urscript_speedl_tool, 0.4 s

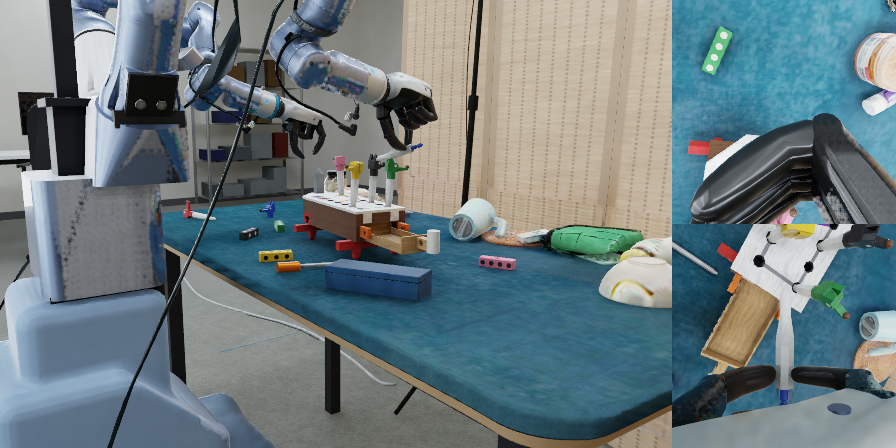R 124 54 1039, 10 95 30, 49 -31 82, 12, tips -5 99 110, -22 108 141, -25 79 89, -39 79 74, -58 82 68. L -66 84 1372, 27 96 9, 71 -26 65, 32, tips 4 94 123, 24 120 144, 24 77 86, 39 75 74, 56 75 66. Camera 266, 0 18 98, 100 0 0

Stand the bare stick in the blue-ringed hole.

speedl(in_tool([0.057, 0.115, -0.133, -0.27, -0.42, -1.04]), a=5) # right
rq_move(255) # right
set_thumb([0.000, 0.000, 0.000]) # right
set_index([0.000, 0.000, 0.000]) # right
set_middle([0.000, 0.000, 0.000]) # right
set_ring([0.000, 0.000, 0.000]) # right
set_little([0.000, 0.000, 0.000]) # right
speedl(in_tool([0.223, -0.075, 0.028, -0.02, -0.30, -0.28]), a=5) # left
rq_move(157) # left
set_thumb([0.000, 0.000, 0.000]) # left
set_index([0.000, 0.000, 0.000]) # left
set_middle([0.000, 0.000, 0.000]) # left
set_ring([0.000, 0.000, 0.000]) # left
set_little([0.000, 0.000, 0.000]) # left
